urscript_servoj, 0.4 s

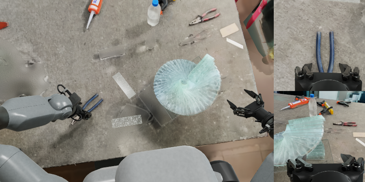R joints 83 -73 -86 116 3 -30 -79, 297 -455 209, 74 31 -60, 38 -92 0, 89. L joints 139 49 -53 -106 -89 18 -7, 368 215 23, 15 -21 -97, -81 -58 0, 73. Camera 114 -1 1313, 23 -3 -97, -14 -99 0
servoj([1.4476, -1.2670, -1.5020, 2.0188, 0.0607, -0.5265, -1.3737]) # right
rq_move(0) # right
servoj([2.4293, 0.8498, -0.9320, -1.8424, -1.5489, 0.3180, -0.1143]) # left
rq_move(47) # left

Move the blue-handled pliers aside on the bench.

servoj([2.4588, 0.8641, -0.9424, -1.8165, -1.5517, 0.3061, -0.1176]) # left
rq_move(49) # left
